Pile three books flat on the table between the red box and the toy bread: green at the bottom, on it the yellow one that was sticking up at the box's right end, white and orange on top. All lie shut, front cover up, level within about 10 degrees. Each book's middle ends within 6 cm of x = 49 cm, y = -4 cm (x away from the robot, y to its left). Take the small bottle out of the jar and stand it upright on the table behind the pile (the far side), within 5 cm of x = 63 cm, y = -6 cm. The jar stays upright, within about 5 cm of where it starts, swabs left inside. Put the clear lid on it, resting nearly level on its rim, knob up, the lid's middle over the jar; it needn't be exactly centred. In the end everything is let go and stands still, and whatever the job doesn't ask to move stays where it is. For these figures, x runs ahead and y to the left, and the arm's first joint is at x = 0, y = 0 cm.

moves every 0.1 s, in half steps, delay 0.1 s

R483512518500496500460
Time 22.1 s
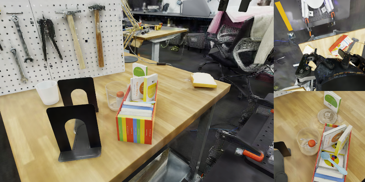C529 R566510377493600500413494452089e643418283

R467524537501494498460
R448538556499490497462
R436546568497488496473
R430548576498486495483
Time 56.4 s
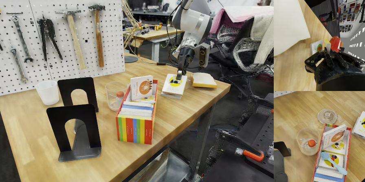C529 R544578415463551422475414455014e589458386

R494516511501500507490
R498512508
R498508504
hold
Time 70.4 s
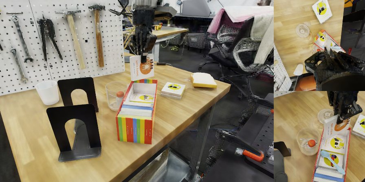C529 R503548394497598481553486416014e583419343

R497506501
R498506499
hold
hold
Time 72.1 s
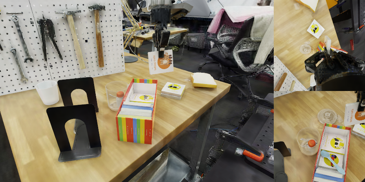C529 R523548407502596472518472406014e586420348

R550528534462546500490
R542538532455544503490
R533546527454542505490
R522552523451538508490
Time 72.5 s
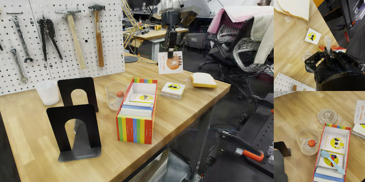C529 R534552412495589454495453412014e587425357

R515554519450534512490
R508556518450532514490
R507556522449532516490
R504562522449532518490
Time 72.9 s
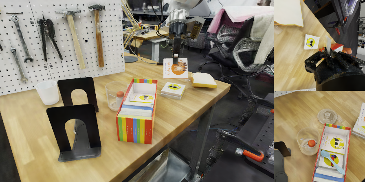C529 R540560414485575436482434427014e587436370

R501564523450530521490
R492548519463522519490
R485544515473518517490
R476536512480514516490
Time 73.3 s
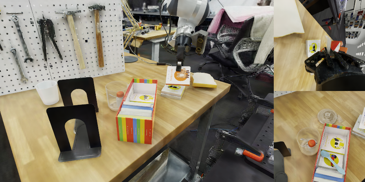C529 R544569416474561425477421443014e589448381

R470528509484512517490
R473522508485512515490
R477518508488512514490
R479514509488512514490
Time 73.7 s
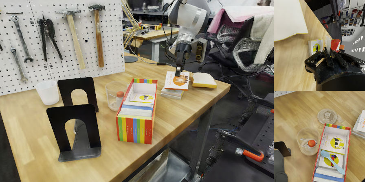C529 R543575416469554422477416451014e590456386

R480512508491512513490
R480510508491512513490
R480510508491512513490
R480508508492510511490
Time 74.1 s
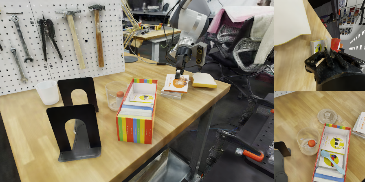C529 R543578417466551421478414454014e591460388

R480506508494510511490
R478504507495508509490
R478504507497508510490
R478504507498508508490
